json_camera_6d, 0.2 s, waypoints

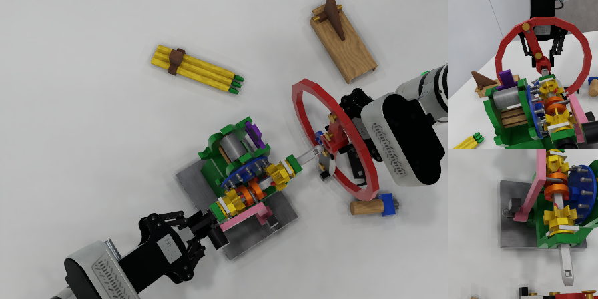R 152 -19 867, -43 22 88, -52 -86 -4, 26. L -34 96 841, 66 -43 61, 52 85 3, 16. Camera 935, 0 -27 -96
{"right": {"position": [0.152, -0.019, 0.867], "rotation": [-0.743, 0.470, -0.477, -0.515, -0.856, -0.041], "gripper": 0.026}, "left": {"position": [-0.034, 0.096, 0.841], "rotation": [0.539, -0.297, -0.788, 0.520, 0.853, 0.034], "gripper": 0.016}}

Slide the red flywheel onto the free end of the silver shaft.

{"right": {"position": [0.150, -0.016, 0.866], "rotation": [-0.741, 0.471, -0.478, -0.516, -0.855, -0.043], "gripper": 0.000}, "left": {"position": [-0.034, 0.096, 0.841], "rotation": [0.540, -0.298, -0.787, 0.520, 0.853, 0.034], "gripper": 0.000}}
